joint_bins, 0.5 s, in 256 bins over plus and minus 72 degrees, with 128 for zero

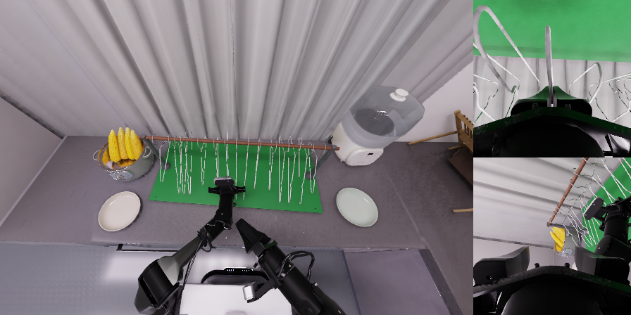R joints 65 67 -89 -33 47 -72, 219 -30 417, 75 62 -21, -1 -31 -95, 60. L joints -43 113 -88 72 40 -91, 478 37 149, 90 1 -43, -2 100 -2, 2. Camera 150 -9 865, 53 0 -85, 0 -100 0

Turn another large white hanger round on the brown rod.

128 128 128 128 128 128 179 128 128 126 125 129 131 39
